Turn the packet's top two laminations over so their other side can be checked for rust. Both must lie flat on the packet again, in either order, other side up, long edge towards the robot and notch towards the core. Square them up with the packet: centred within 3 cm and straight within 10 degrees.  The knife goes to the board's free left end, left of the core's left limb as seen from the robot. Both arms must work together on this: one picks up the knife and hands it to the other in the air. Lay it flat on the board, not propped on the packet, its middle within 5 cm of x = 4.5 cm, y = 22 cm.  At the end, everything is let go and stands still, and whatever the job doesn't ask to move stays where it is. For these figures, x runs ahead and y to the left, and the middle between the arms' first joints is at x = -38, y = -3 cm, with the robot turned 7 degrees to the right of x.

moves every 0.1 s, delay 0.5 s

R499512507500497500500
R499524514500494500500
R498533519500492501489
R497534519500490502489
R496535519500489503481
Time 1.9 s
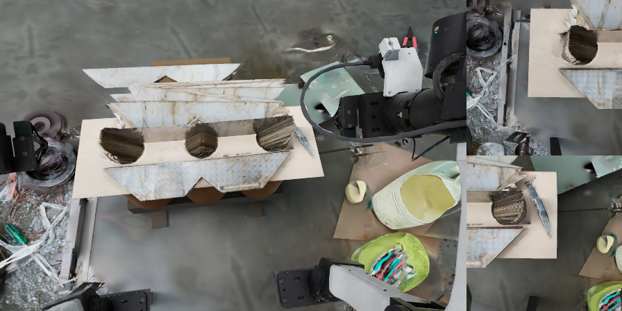C566 R563604317495588548599498514098 L417605298494589546599500513098

R496536519500488503485
R496537519501487503479
R495537519501487503485
R495538518501487503479
R495538518502487503485
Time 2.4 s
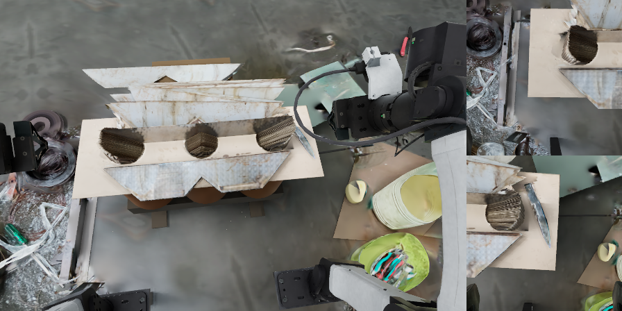C566 R563615324493588548598497520084 L417605298494589546599500513098

R495539517502487504489
R495539516502487504495
R495526510501490503500
R495527509502491503500
R496529513504491503500
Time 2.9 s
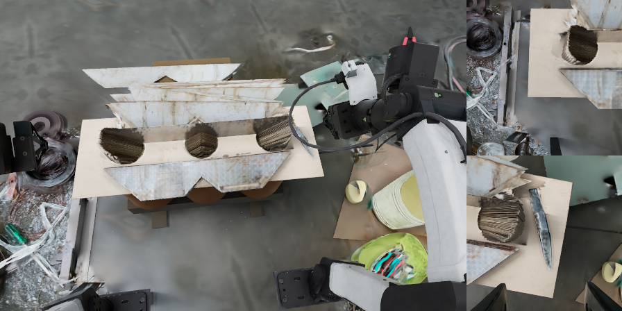C566 R563631332485587547594498533048 L417605298494589546599500513098

R496527509502492504500
R496532506500493504500
R496531508502493503500
R496534507502493503500
R496533502500495503500
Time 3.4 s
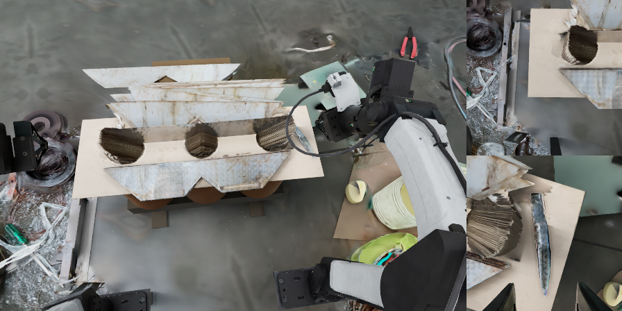C566 R562644339479585548590498543040 L417605298494589546599500513098

R496527500500496503500
R497521500501497503500
R497517500501498503500
R498514499500498502500
R498512500
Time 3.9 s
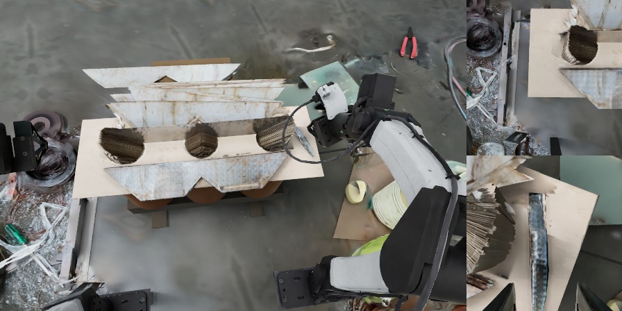C566 R562658343474584548587498549040 L417605298494589546599500513098

R498510500
R498510500
R498510500
R498510500
R498507500
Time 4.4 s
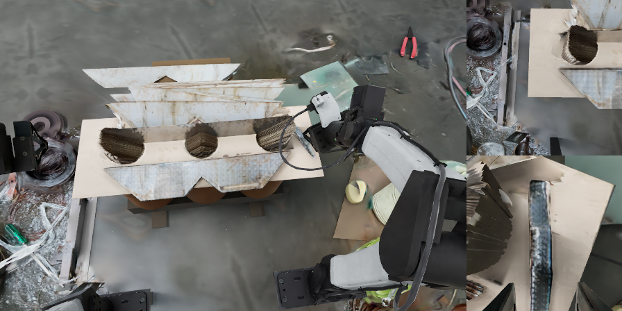C566 R561666342473584547586499551040 L417605298494589546599500513098

R498504500
R498502500
R498502501
R498502501
R498501500
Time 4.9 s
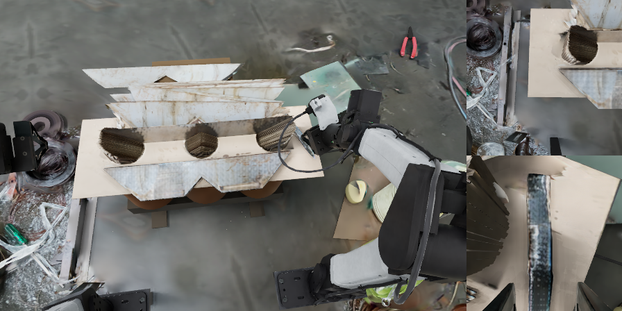C566 R561670343473584547586499551040 L417605298494589546599500513098

hold
hold
hold
hold
hold
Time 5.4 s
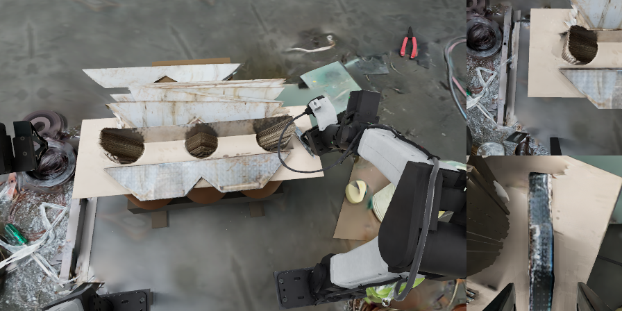C566 R561671343472584547586499552040 L417605298494589546599500513098

R500503500
R499506499
R499508498
R498509498
R498509499
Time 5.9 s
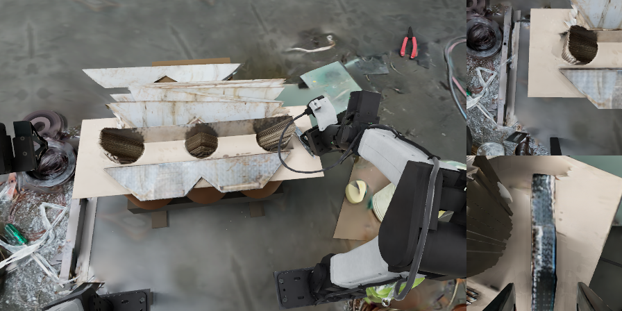C566 R561671343471583547585500552040 L417605298494589546599500513098

R498508498
R498508498
R498508499
R498509500
R498509499
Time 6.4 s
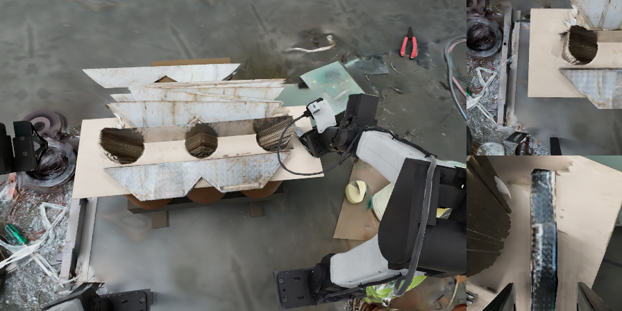C566 R561673343471583548585500552040 L417605298494589546599500513098

R498509499
R498508499
R498508500
R498508500
R498509499
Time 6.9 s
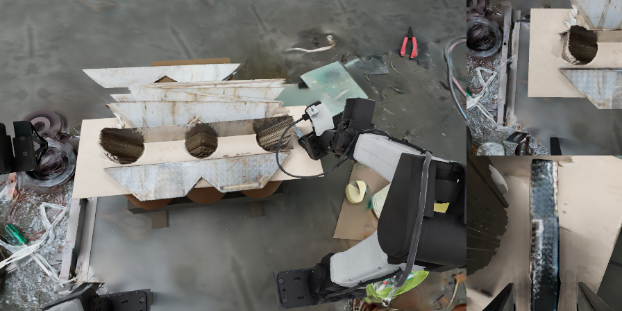C566 R561676342471583548585500552040 L417605298494589546599500513098

R498510498
R498513496
R500500500500500500500
R500500500500500500500
hold
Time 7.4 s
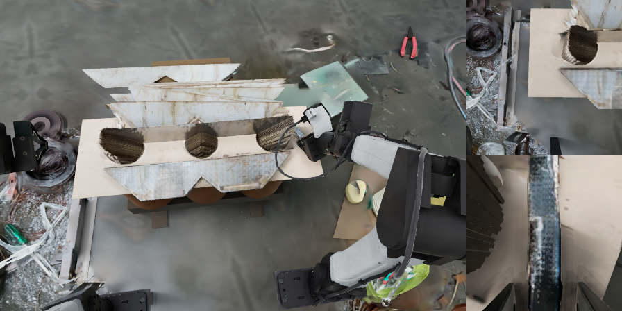C566 R561679343471582549585499552040 L417605298494589546599500513098

hold
hold
R500501499
R500501499500500500494
R500501499500500500494
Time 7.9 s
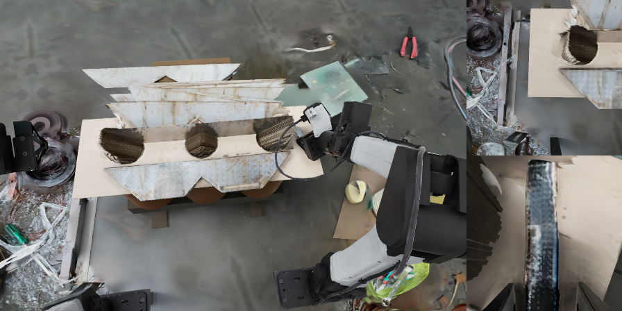C566 R560679344470581551585499553040 L417605298494589546599500513098

R501501500500500499488
R502501500500501499488
R502501500500501499488
R502501500499501499488
R502501500499501499489
R502501500499501499490
R502501500499501499494
R502501500499501499494
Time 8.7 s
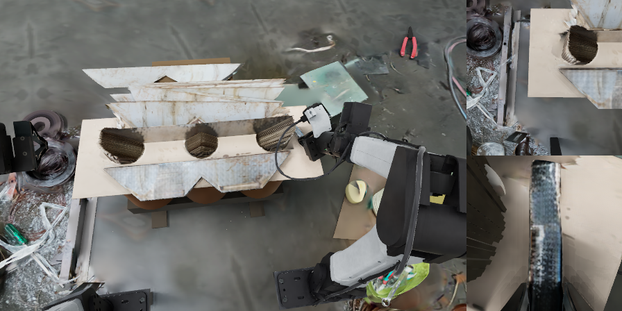C566 R560679344469581550585499553022 L417605298494589546599500513098

R510488502500501500494 L510504505503499494500
R519476503499500500504 L521509509505497489500
R522470506 L525509509506497487500
R517457511504500502500 L527505507507497486500
R510445514506500506500 L525502507507496486500
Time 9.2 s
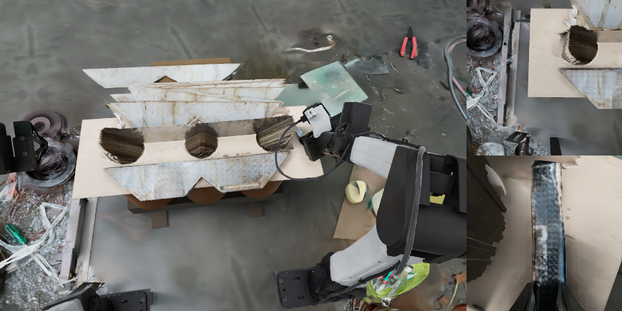C566 R560679344469580551585499553017 L417605298494589546599500513098

R506436518508499508500 L525502506506497486500
R499430519509500511500 L524503506506497486500
R492430516508500514500 L524503506506497486500
R488430513507501516500 L524502506506497486500
R482431510506503519500 L527504507506497484494
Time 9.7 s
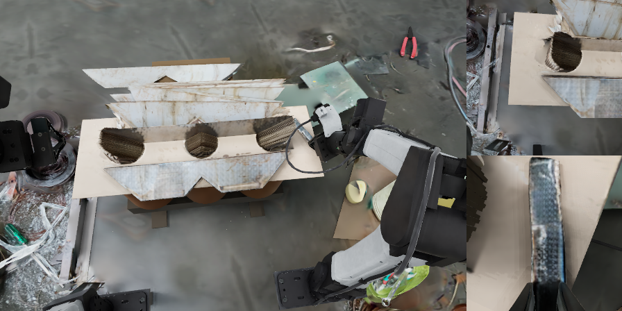C566 R567676340470586541587507550017 L423609302501587549598490516098

R477433507505504520500 L529505508507497482494
R477441506504504519500 L526504506505497483492
R470445504504505520500 L529505506505497481488
R463448500502506522500 L532506510507498479489
R467455499503504519500 L527505505505499482495
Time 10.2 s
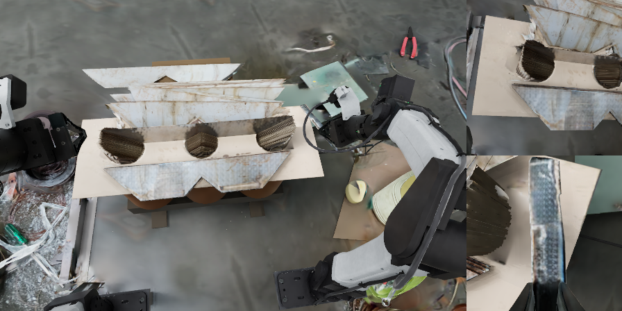C566 R567659341461583539587519546017 L430612305511582556595475518097

R461459496502504520500 L527506505504499480491
R457463492500504522500 L529506508506499477494
R449467487498505524500 L533509509506500474488
R447471484497505526500 L534511507504501472490
R446474482495505527500 L533510505503503471488
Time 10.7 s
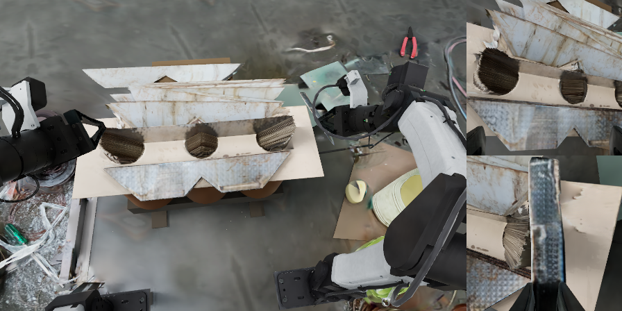C566 R561646340449576539585538537017 L439616311524573564587455519080

R447475481493505528500 L531509503502503471491
R461478485494503522500 L523504498500503479495
R461479483493503522500 L522504497499504478491
R458480483494503522500 L522502501502504477494
R450479478492502525500 L524506501501505474494
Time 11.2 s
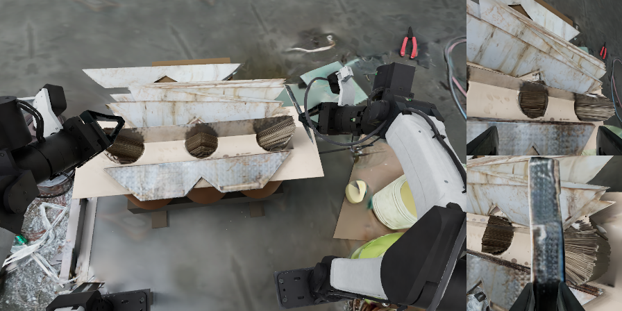C566 R546639337437565542578555530017 L449621317540556572572432513062

R450479476490501526500 L524511499498507473500
R464482480490500521500 L518511496495506479500
R464484478488500521500 L518511494493506480500
R461483479490500521500 L520507496497507480500
R464483478491499519500 L517507497496506482500
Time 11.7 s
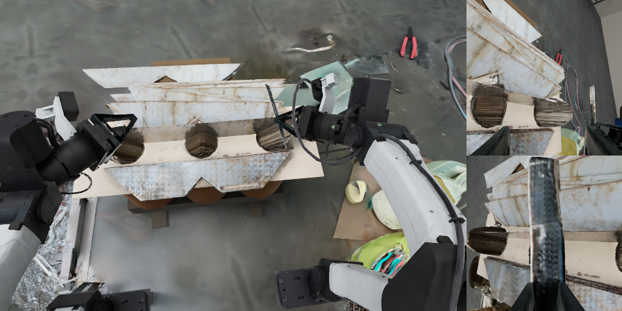C566 R531636334427552545566572523017 L456623321554536576551414505048

R465486478489500520500 L518513495493506482500
R463487480490501521500 L520509496495506482500
R468489481489501518500 L518508496495506485500
R470492481487502518500 L519511496492505487500
R472490483490503517500 L520507496494504489500
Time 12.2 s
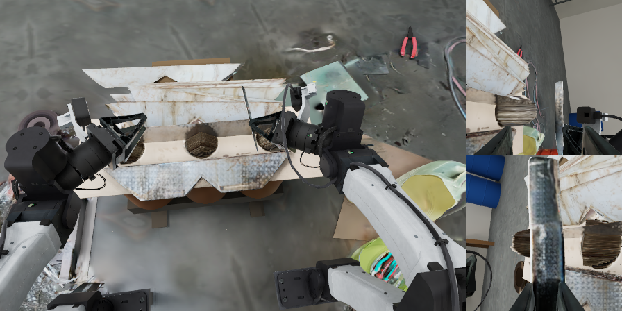C566 R516633328418536544547587517017 L462625323565518574528404498046

R472492483490503516500 L521505497495503490500
R483497489490503511500 L512506499495501493500
R487499493491503510500 L511505501496500495500
R487497493494503509500 L513503502498499497500
R486497491495501509500 L515503502
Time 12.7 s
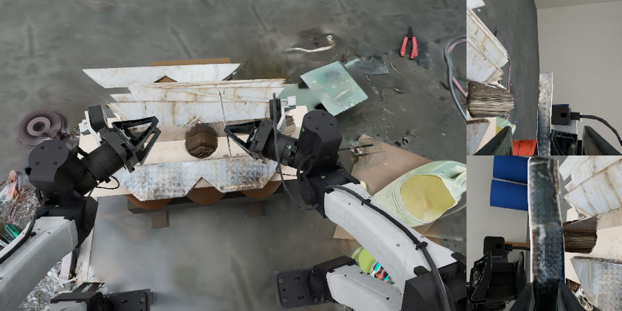C566 R502630322411519542526596511017 L468627322571506570510400498046

R488497492496501508500 L512502502
R490496494497501507500 L509501503
R491496493497501506500 L508500503
R491495493498500506500 L508499504500499499500
R491495493498500506500 L508498504
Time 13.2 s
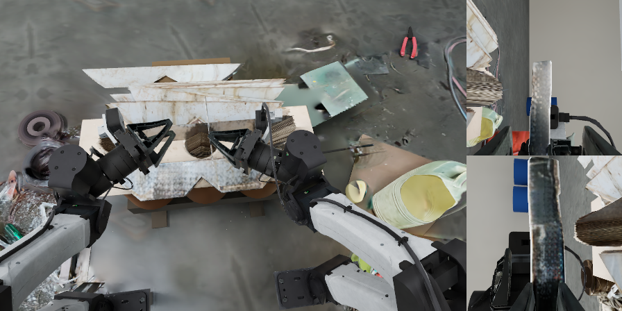C566 R495629318411509544512599503017 L475628322574502567502400501046

R492496494498500505500 L507497504
R494496495499500504500 L505495504
R496495496 L502494504
R497495496 L501493503
R497495495 L501493503
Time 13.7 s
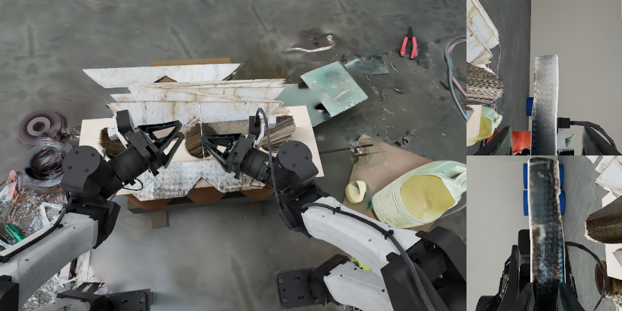C566 R491629316411504546505600500017 L479630322574504567502400503046

R497495494 L502493503
R498496495 L502494503
R499496497 L501495502
R499496498 L500496502
R499496498 L500498501
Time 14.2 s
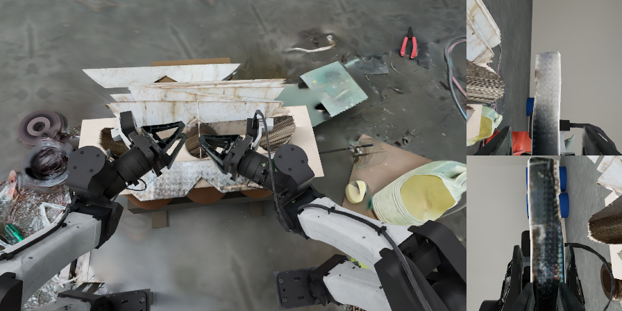C566 R490629316412503547503600498017 L480631322573504568502400504046

R499496498
R500497499
R500497499
R500497499
R501498500
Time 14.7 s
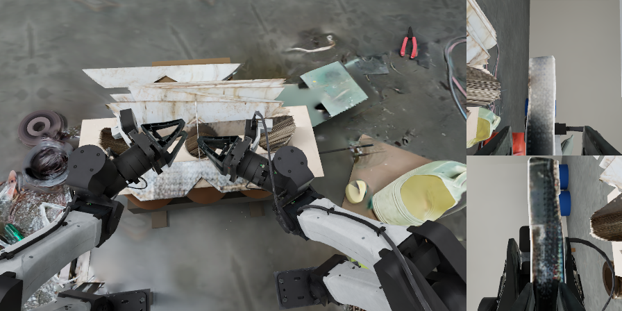C566 R490629315411502546502600498017 L481629323573503568501400502046

hold
hold
hold
L506500500
L511500501
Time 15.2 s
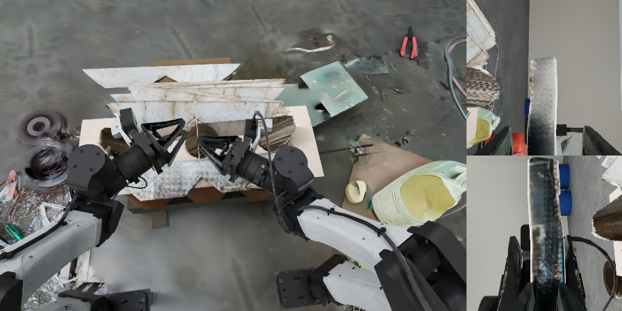C566 R490629315411501546501600499017 L481629323573502568501400502046

L513500501
L510500502
L506500503
L506500503
L507499502
L508499502
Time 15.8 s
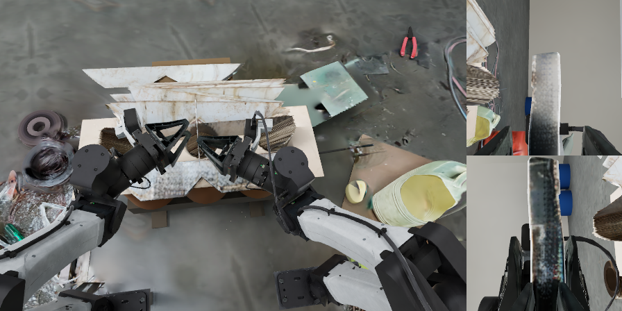C566 R490628315411501546501600499017 L483629322574503567501400502046

L506500502
L503501502500499499494
L501501501500499499494
L500501500499499500488
L500501500499499500488
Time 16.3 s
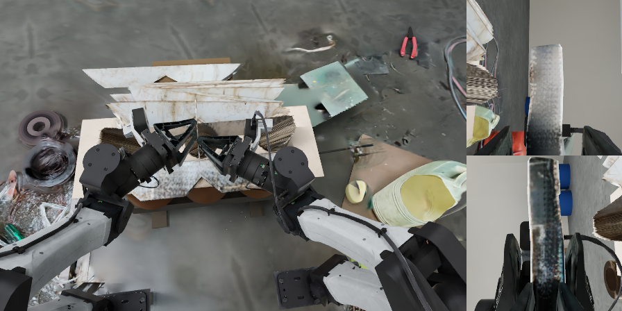C566 R490628315411501546501600499017 L487629323574502567501400502046

L500501500499500500488
L500500499500500500488
L500500499500500500488
L500501499500500500489
L500500499500500500490
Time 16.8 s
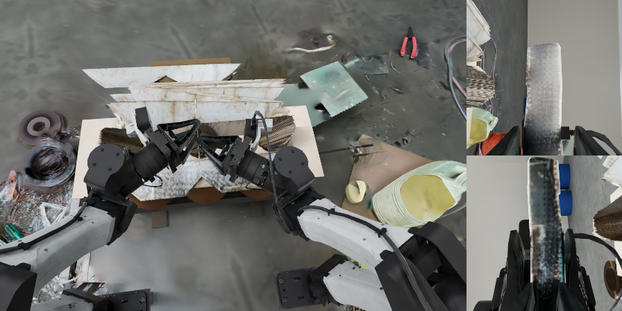C566 R490628315411501546501600499017 L488629323573502568501400502032

L500500499500500500494
L500500499500500500494
L500500499500500500494
L500500499500500500504
hold
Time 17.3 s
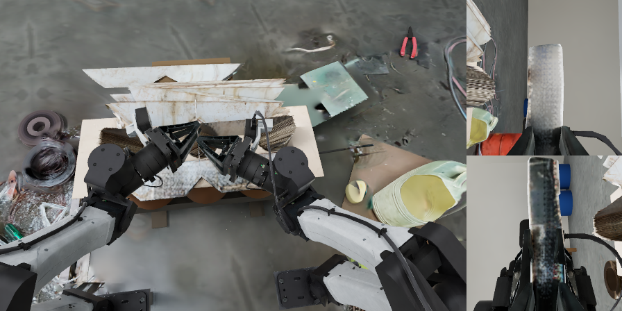C566 R490628315411501546501600499017 L488629324573502568501400502018

hold
R499500500500499499524
R499500500500499499524
R499500500500500500513
hold
R500498501
R501498502
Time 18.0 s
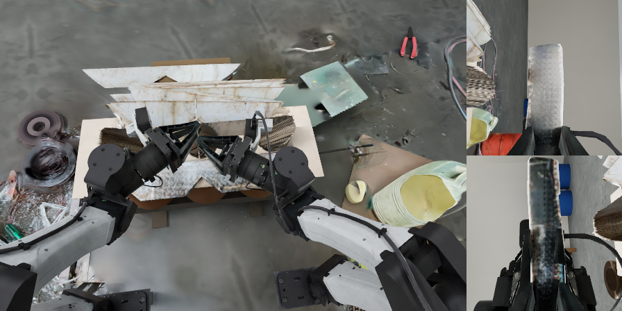C566 R490628315411501546501600499022 L488629324573502568501400502018

R516500503502500498500 L493501500500499502500
R530501504503499496500 L488503499500499503500
R537503501504498495500 L486502498501499504500
R524510493507493489500 L479505499503498508500
R511516487510489484500 L476509499504498512500
R500516485514487482500 L475511500505497515500
R495509488519486482500 L476511499506497517500
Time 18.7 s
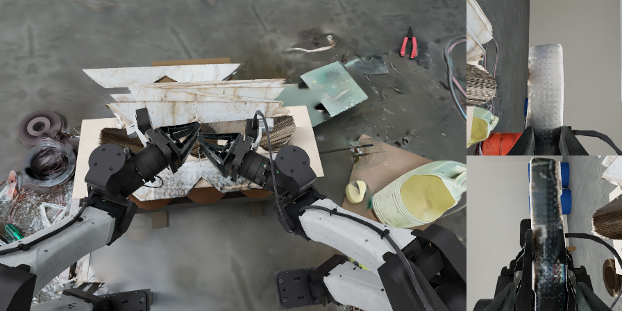C566 R492628316411502546502600499040 L488629323573503568501400503018

R491504491521486481500 L476510500507498518500
R489499494523486482500 L476509500507498518500
R487497495523486482500 L477509501506498518500
R486499495523485482500 L478507502506498518500
R486500497522485482506 L476505503506498519500
